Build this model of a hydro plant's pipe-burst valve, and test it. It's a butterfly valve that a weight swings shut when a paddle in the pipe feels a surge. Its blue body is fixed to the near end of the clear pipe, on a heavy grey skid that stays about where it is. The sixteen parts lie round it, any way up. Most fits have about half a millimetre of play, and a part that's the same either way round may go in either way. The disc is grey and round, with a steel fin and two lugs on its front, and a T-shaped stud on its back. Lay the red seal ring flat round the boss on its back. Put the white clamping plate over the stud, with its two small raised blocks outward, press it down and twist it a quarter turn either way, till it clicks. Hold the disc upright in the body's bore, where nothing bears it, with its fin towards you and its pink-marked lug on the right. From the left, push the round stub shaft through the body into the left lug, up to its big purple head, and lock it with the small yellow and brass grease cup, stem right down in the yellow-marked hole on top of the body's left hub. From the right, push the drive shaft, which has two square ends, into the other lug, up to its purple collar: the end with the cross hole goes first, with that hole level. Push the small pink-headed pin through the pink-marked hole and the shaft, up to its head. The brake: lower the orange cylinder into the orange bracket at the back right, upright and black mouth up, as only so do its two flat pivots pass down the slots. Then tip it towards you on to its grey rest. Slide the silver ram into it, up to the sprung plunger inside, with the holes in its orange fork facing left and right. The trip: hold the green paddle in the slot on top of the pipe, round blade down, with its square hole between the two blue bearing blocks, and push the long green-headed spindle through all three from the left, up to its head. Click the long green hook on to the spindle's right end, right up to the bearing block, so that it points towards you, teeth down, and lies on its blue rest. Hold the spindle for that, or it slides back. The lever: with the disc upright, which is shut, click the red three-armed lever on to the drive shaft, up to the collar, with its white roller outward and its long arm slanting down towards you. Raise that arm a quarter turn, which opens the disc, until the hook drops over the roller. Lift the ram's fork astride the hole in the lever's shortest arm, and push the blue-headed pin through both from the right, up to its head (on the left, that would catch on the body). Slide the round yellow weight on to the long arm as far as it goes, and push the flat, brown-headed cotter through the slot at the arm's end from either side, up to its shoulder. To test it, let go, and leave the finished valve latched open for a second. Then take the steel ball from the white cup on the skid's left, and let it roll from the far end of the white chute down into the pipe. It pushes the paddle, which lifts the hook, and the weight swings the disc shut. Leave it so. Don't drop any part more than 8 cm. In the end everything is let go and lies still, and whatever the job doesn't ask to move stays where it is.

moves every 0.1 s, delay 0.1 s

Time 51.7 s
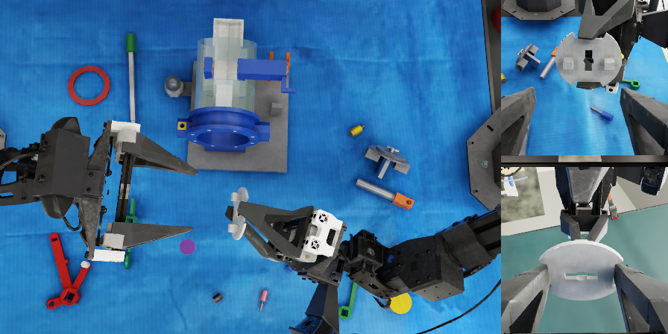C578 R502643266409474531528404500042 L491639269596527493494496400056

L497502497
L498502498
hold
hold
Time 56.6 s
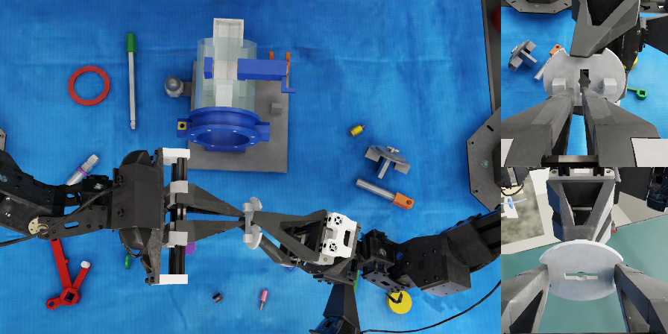C578 R506645264407470523532405504042 L505645265595532501502496400000

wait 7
L500501500500500501540
L500500500500500500540
L500500499500500500540
L500500501500500500527
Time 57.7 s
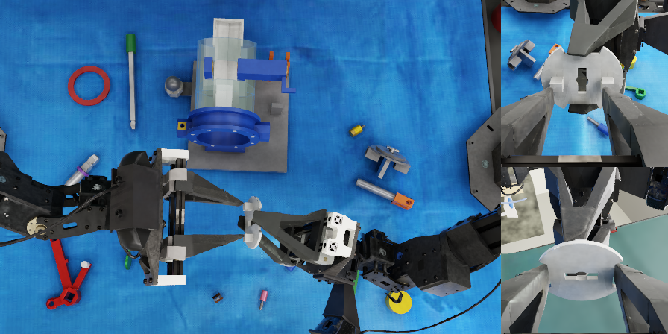C578 R506645264408470523532405504042 L505645265595532500502496400036

L500500501500500500514
L500500500500500500505
hold
hold
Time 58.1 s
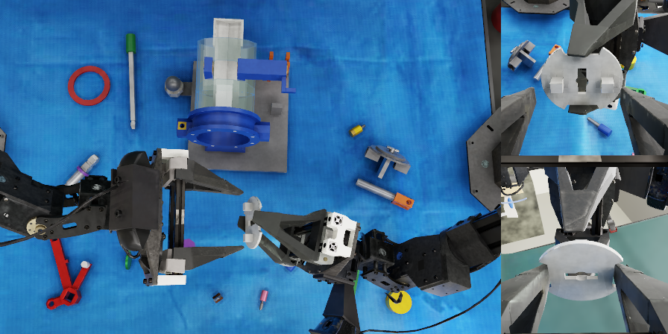C578 R506645264408470523532405504042 L505645265595532500502496400056

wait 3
L492498500
L485496501
L482493499
L488497498
L490498499
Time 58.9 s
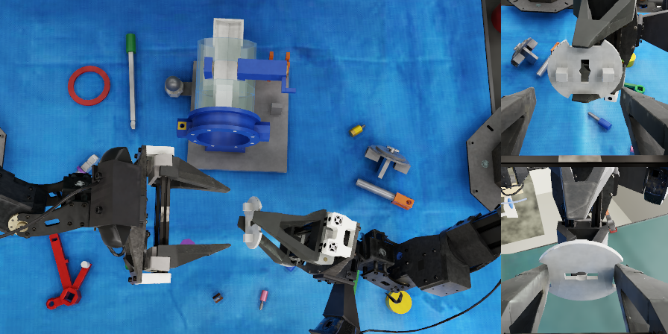C578 R506645264407470523532405504042 L501643265595532500502495400056

L491499499
L491498499
L491498498
L492499498
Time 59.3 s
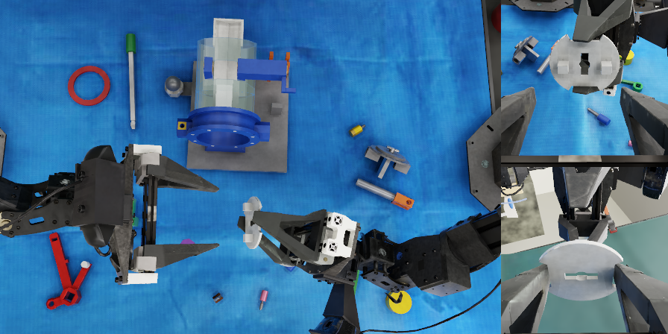C578 R506645264407470523532405504042 L498642265595532500502495400056

L492499498
L493500499
L495501499
L498501499
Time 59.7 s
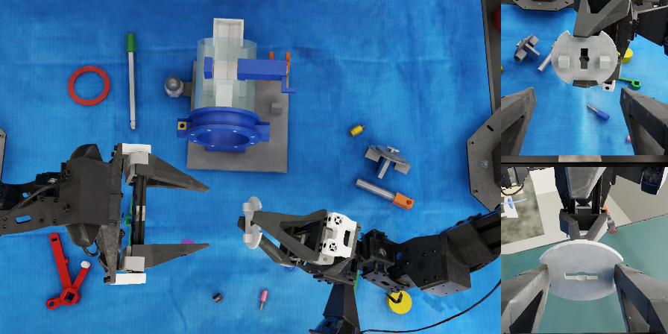C578 R506645264407470523532405504042 L495641265595531500502495400056

L499502498
L500502498
L500502498
L500502498
L500502499
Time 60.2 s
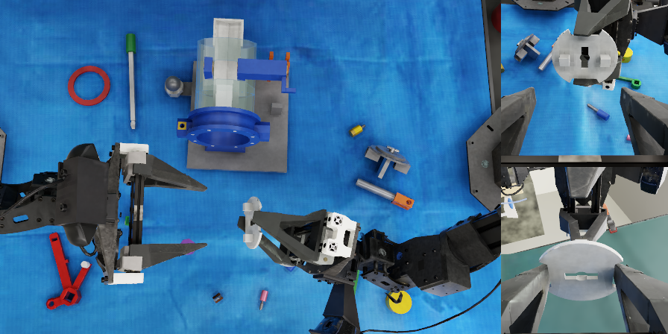C578 R506645264407470523532405504042 L495641265595531500502495400056

hold
L500502499
L500502499
L500502499
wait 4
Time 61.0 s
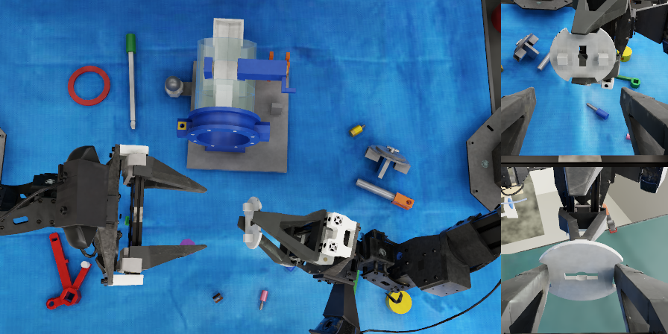C578 R506645264407470523532405504042 L495641265595532500502496400056

hold
R498494500502498498490 L497489500504497496500
R497488502504497496490 L493479501509495492500
R497486504505498496490 L494481501506496493500
R498490507504499496490 L496488501502498496500
R499493508504500496490 L499495502
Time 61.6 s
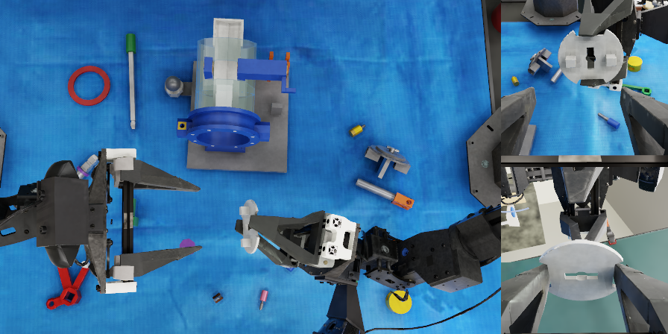C578 R505641262406472518529404501042 L493638264596526506505504400056

R499494507504499496490 L499495502
R499495507503500497490 L499496501
R500499507 L499496501
R500501505 L500497500
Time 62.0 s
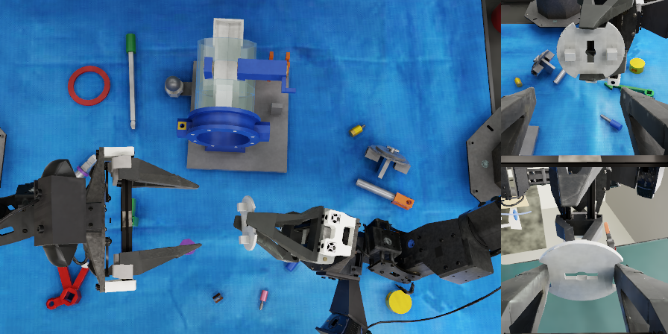C578 R505638263405475516525403499042 L493637265597525507506504400056

R500502505 L500497501
R500502506
R501501505
R501501504
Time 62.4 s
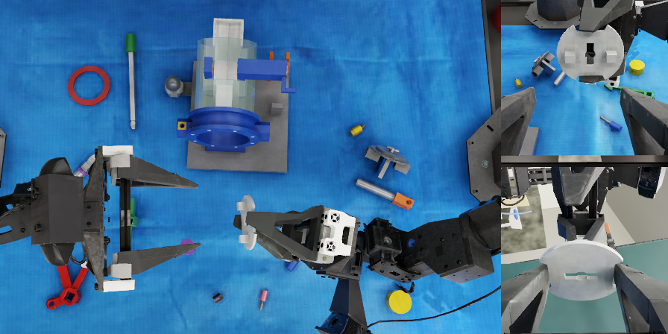C578 R505638263404475516525403498042 L493636265597525507506504400056

R500501503
R500501502
hold
hold
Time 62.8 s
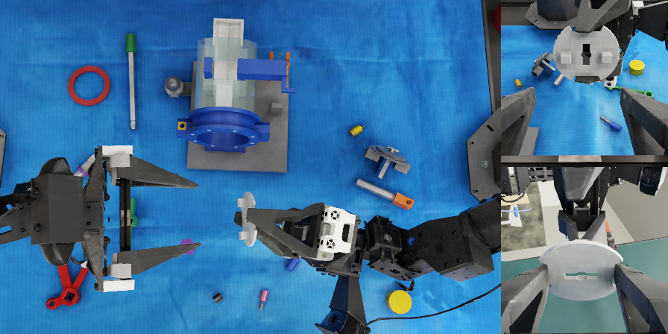C578 R505639264404475516525403498042 L493636265597525507506504400056

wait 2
L509502500
L516504499
L520504500
L519503501
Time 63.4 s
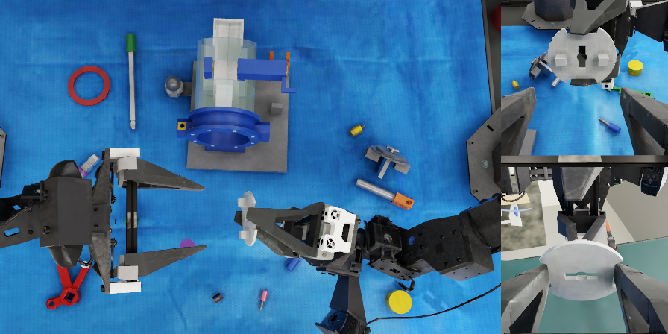C578 R505639264404475516524403498042 L495637264597525506505504400056

L516502501
L514502502
L513502502
L512501502
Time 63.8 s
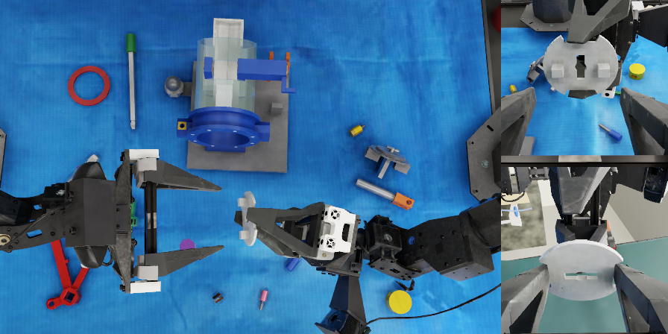C578 R505639264404475516524403498042 L500638265597525506505504400056

L509500501
L509500501
L510500501
L508500502
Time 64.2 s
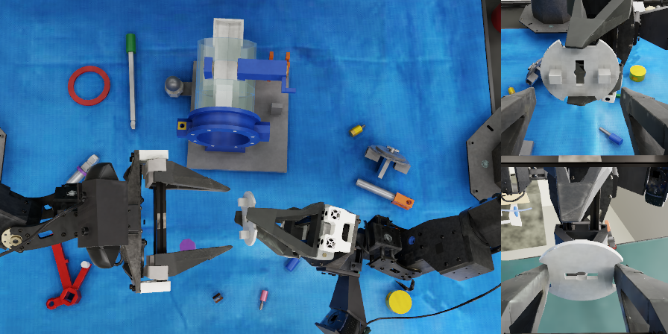C578 R505639264404475516524403498042 L502639264597525506505504400056

L506499502
L504498501
L504498501
L504498502499499499460
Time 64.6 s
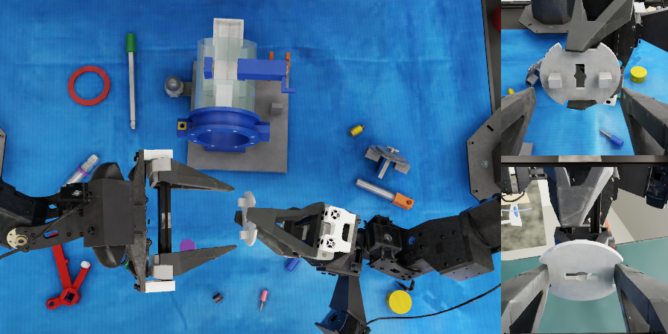C578 R505639264404475516524403498042 L503639265597525506505504400056

L503499501499499499460
L503499502499499499460
L502499501500499499477
L501499502500499500492
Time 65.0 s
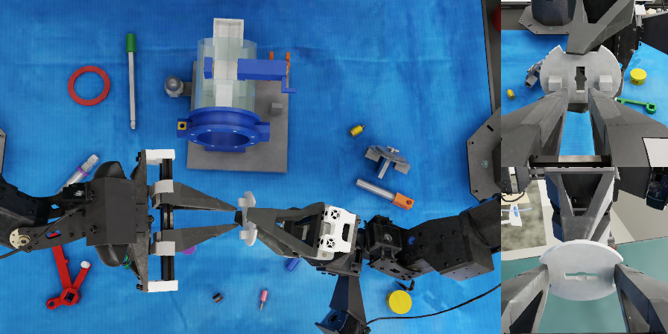C578 R505639264404475516524403498042 L503639265597525506506503400004

hold
hold
hold
hold
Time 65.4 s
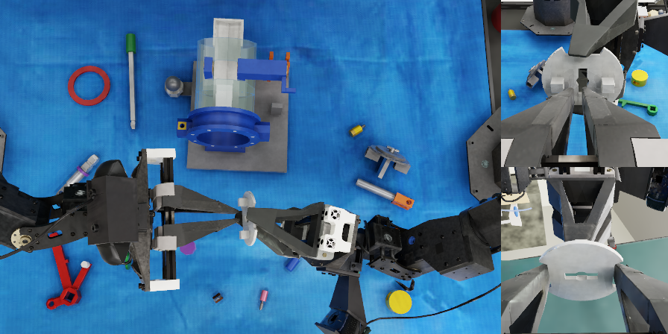C578 R505639264404475516524403498042 L504639265597525507507503400000

hold
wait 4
L497499497
L495499496
L496499496500500499540
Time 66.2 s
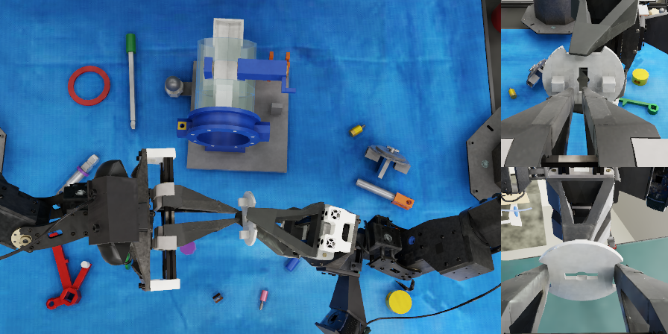C578 R505639264404475516525403498042 L504639265597525508507503400000

L496499496500501499540
L497500496500501500540
L497501496500501500527
L497501496499501500514
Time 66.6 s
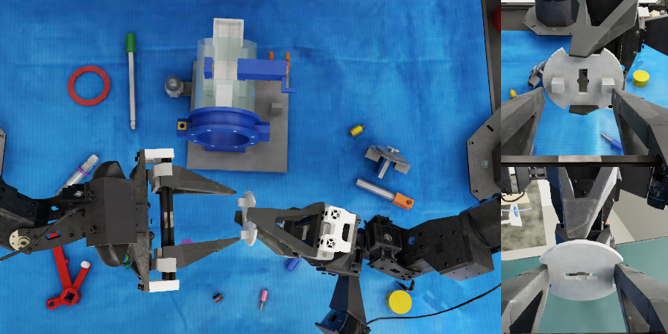C578 R505639264404475516525403498042 L503639265597524508507503400047

L497501497499501500505
L497501497
L498501498
L498501499
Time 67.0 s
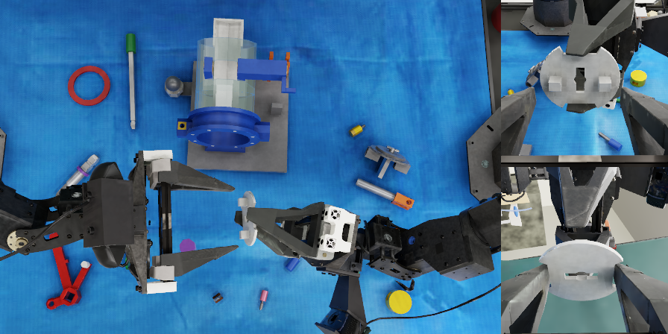C578 R505639264404475516525403498042 L503639264597524507507503400056

hold
hold
L503502500
L506502501
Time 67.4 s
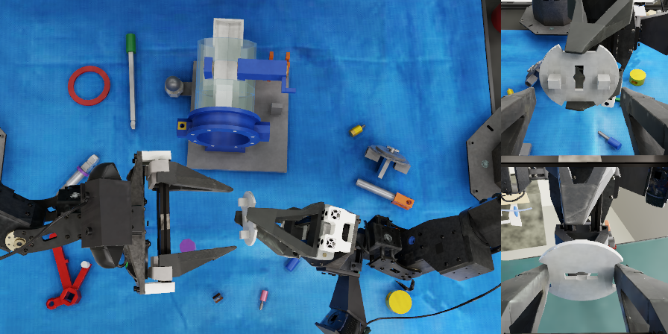C578 R505639264404475516525403498042 L503639264597524507506503400056

L509502501
L509503501
L509502502
L510501503
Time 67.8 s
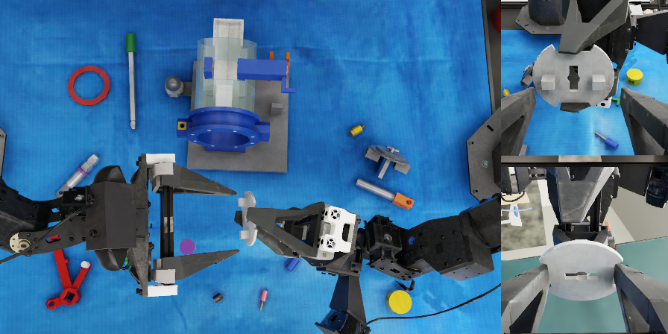C578 R505639264404475516525403498042 L504639263597524506505502400056

L509500504
L508500504
L506500503
L505500503
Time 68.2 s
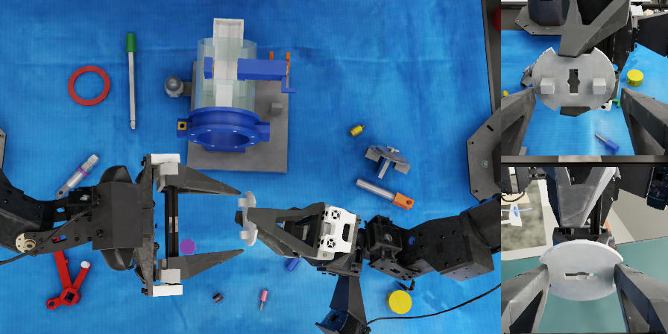C578 R505639264404475516524403498042 L505640264597525506505502400056

L505500503501499500460
L505500504501499500460
L503500502500499500460
L503500500501500500460
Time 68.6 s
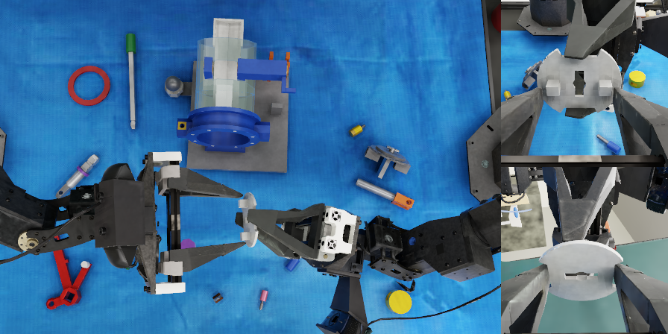C578 R505639264404475516525403498042 L505640264597524506506502400045

R499500502 L503500500501500500460
R499499502 L503500500
L503500500
L503500500
R499499501 L503500500
L503500500
L503500501
L503500500
L502499500
R499499501 L503500500
R499499501 L503500500
L502500501
R499499502 L502500501
R499500502 L502499501
R499499502500500501514 L502499501
R499499502500500501509 L502500501
R499500502500500500507 L502501501
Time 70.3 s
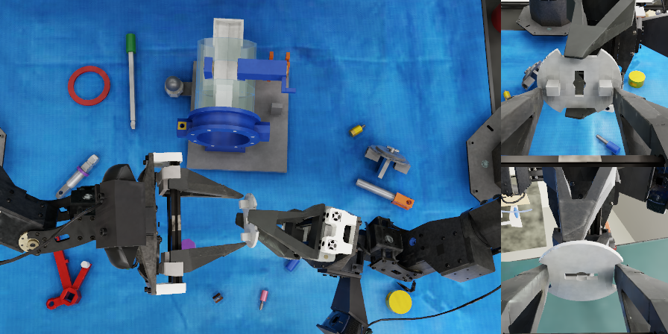C578 R505639264404475516525403498046 L506640264597525506506502400045

hold
R500500498
R500500498
R500501498
R500499498
R508501496
R514504496
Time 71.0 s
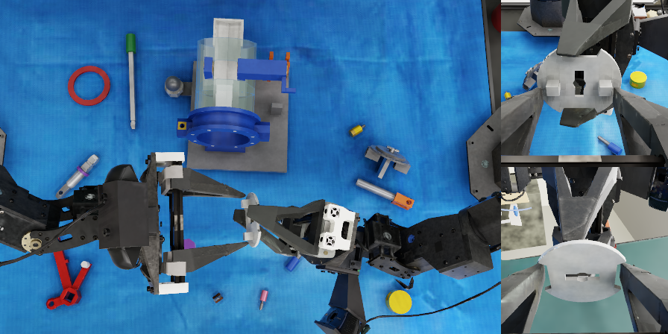C578 R505639265405475517525403498051 L506640264597524507506503400045

R517504496
R513502497
R511500498
R511501499
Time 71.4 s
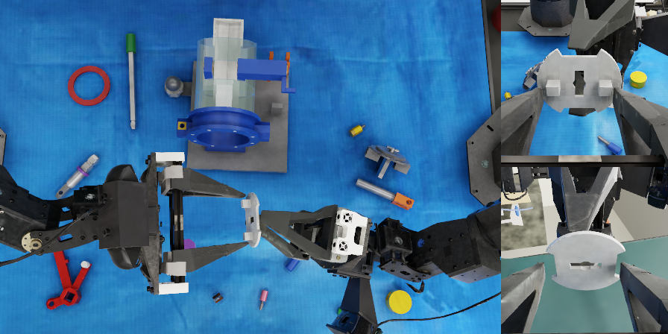C578 R509640263404476516524403497051 L506640264597524507506503400045

R512500498
R512500499
R511501499
R511501499
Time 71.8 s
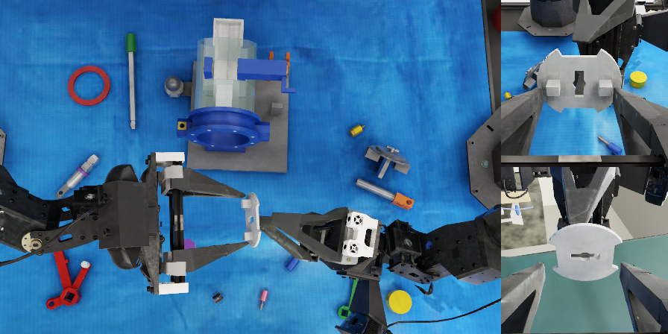C578 R512641263404476516524403497051 L506640264597524507506503400045

R509500499
R506500499
R504499500
R503499500
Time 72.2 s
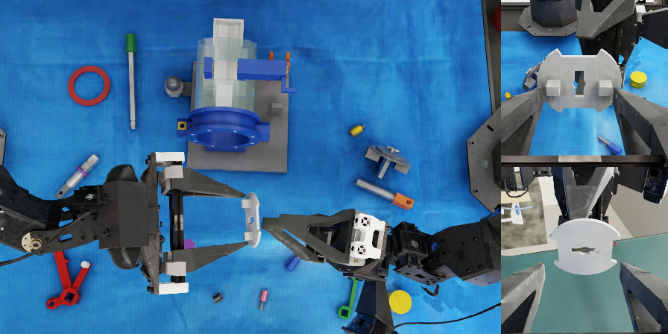C578 R513641263404475516524403497051 L506640264597524507506503400045

R503499500
R503499500
R502499499
hold
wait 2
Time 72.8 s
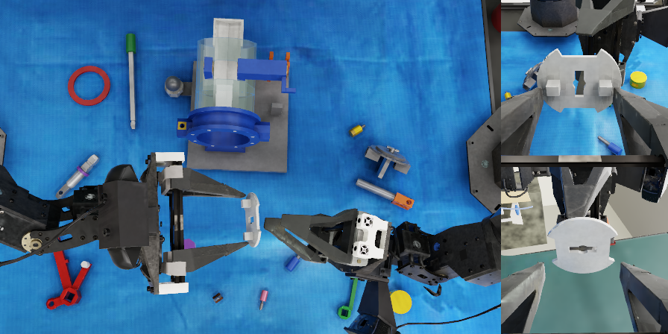C578 R514641263404475516525403498051 L506640264597524507506503400045

hold
L495506492495505503490
L491512483492511507490
L486518478490514511490
L484519479490514513490
L480522480491513515490
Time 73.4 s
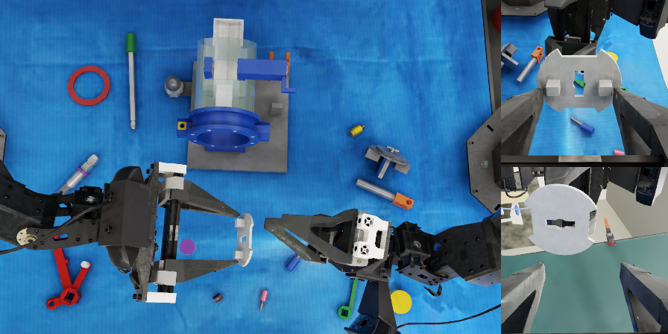C578 R514641262404475516525403498051 L503644258594533492494493400045

L478524482492512516490
L475526485493511517490
L473528489494510518490
L473526492496508518490
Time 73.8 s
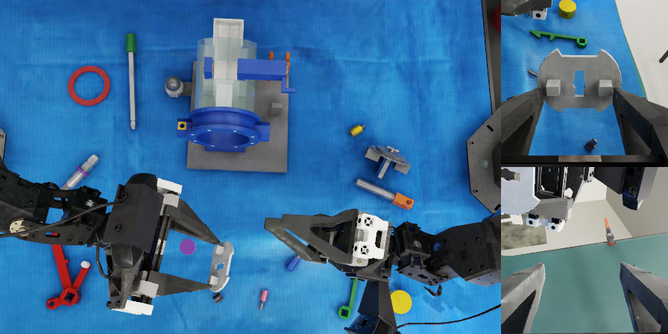C578 R514641262404475516525403498051 L496653251583549475482480404045

L474524495497507517490
L471525499499505518490
L468526502500505519490
L477520503502504513490
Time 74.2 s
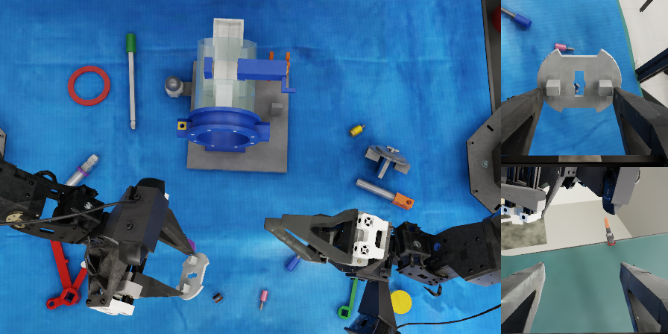C578 R514641263404475516525403498051 L486662249568565466480472406045

L476519506503503514490
L472522508503502517490
L476519508503502514490
L475519511503501514490
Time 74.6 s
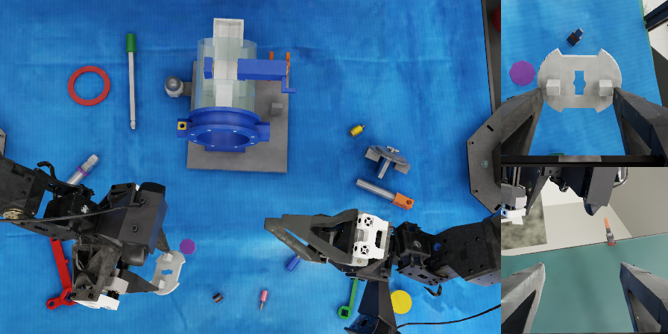C578 R514641263404475516525403498051 L478669251554577466481472406045

L471521514505500516490
L476517512504499513490
L475516514505499513490
L471518517507499516490
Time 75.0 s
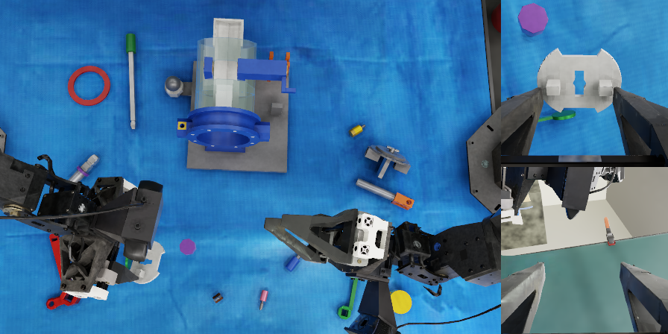C578 R514641263404475516525403498051 L470675254541586470485474405045

L476516516506499513490
L475515518507499513490
L471517522508497515490
L475514519507497513490
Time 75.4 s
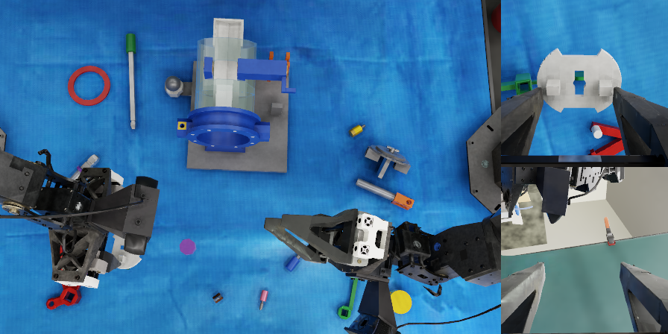C578 R514641263404475516525403498051 L462680260527594478490480403045

L475514521508497513490
L472515523510497514490
L476514520508497512490
L479517518508497511490
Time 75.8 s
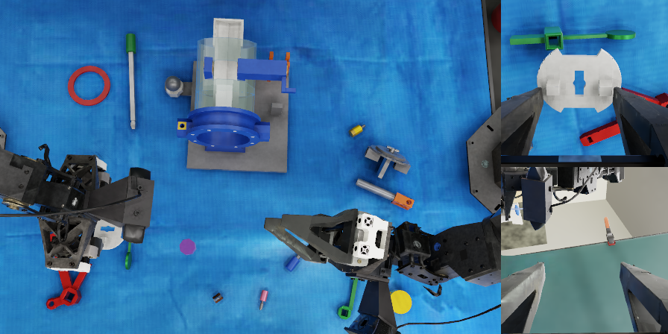C578 R514641263404475516525403498051 L454684266514598488496488401045

L480520517507497510490
L481520516507497509490
L484517514506497508490
L487514510504498506490
